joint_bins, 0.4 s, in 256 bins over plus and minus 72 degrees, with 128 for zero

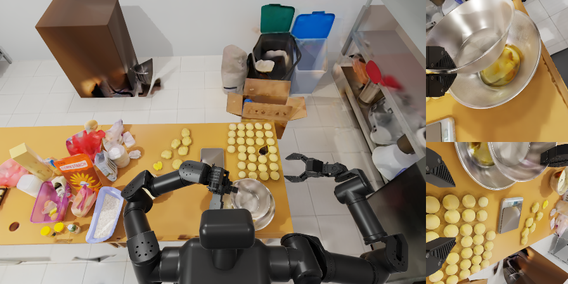R joints 24 -70 -25 -108 -25 2 64, 451 -327 210, 37 64 -67, 92 -16 36, 80. L joints -66 28 -66 -116 -30 -30 -86, 347 -64 197, 24 -40 -88, 38 88 -30, 5. Camera -104 22 1290, 55 1 -83, -2 -100 -2

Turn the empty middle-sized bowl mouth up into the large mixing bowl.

128 128 128 128 128 128 128 187 134 131 126 129 120 126 137 0
